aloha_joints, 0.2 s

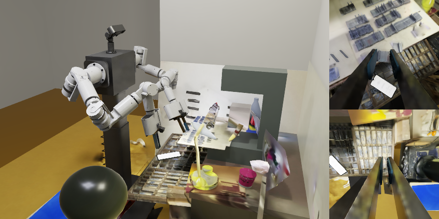R joints -33 55 49 -104 57 114 46, 444 -348 42, 21 -1 -98, -1 -100 0, 8. L joints 11 103 9 -75 -47 67 -72, 509 -44 16, 52 -27 -81, -46 -89 0, 25. Camera 939 -1617 742, -32 88 -34, 94 34 0
[0.195, 1.801, 0.156, -1.304, -0.816, 1.164, -1.257, 0.26, -0.570, 0.965, 0.856, -1.808, 0.994, 1.988, 0.808, 0.08]

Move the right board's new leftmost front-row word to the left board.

[0.167, 1.799, 0.134, -1.323, -0.837, 1.186, -1.251, 0.00, -0.568, 0.969, 0.857, -1.808, 0.996, 1.989, 0.810, 0.06]
